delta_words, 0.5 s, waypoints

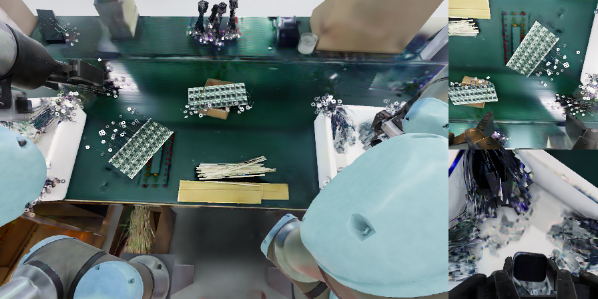R 453 619 316, 0 100 0, -47 0 88, 45. L -298 347 319, 1 89 46, -100 0 2, 87. Camera 761, -2 90 44, 100 2 0

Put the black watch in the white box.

R down 55 away 1 tipaway 0 close 40
